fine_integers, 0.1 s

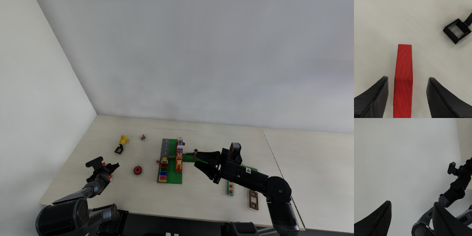R 144 -77 462, 32 94 -10, -16 -5 -99, 44. L 221 420 95, 54 43 -72, 63 -78 1, 42. Camera -93 -7 906, 69 4 -72, 10 -99 3
14423,-7681,46178,-16276,3857,-1444,4396,22064,41960,9519,-25562,-9165,-10310,4195

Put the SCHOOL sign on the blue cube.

14418,-7680,46173,-16280,3843,-1442,4474,21761,42429,9779,-25191,-9202,-10418,4156
